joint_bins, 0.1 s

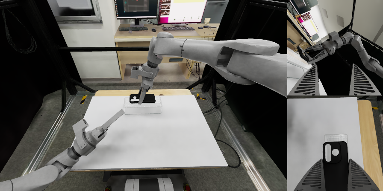R joints 30 -17 -88 -68 22 -48 65, 570 33 112, -2 27 -96, 100 -1 -2, 78. L joints 55 69 57 -98 -111 -24 -65, 396 122 190, 58 -76 29, -58 -14 80, 102. Base. Camera 50 27 641, 71 -2 -70, -3 -100 0

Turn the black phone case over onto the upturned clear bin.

128 130 127 129 127 128 128 80 128 128 128 128 128 128 128 221 128 128 128
